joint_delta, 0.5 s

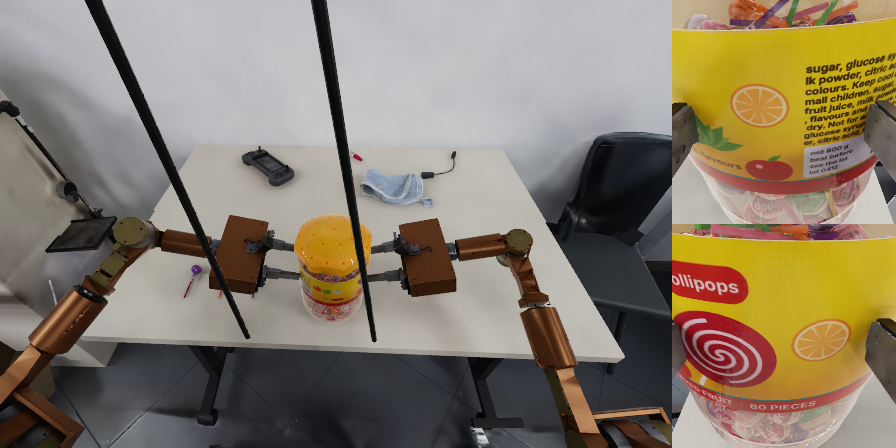R joints 125 -93 -77 -81 77 89 -71, 532 -75 155, 1 97 -26, 100 -2 -1, 62. L joints 55 87 -75 -92 -81 65 55, 534 83 159, 0 -96 -27, -100 0 0, 60. Base. Camera 122 0 679, 71 0 -70, 0 -100 0

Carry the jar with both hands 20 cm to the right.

R495508507497508508498499 L495511507503510494494499 B500500500
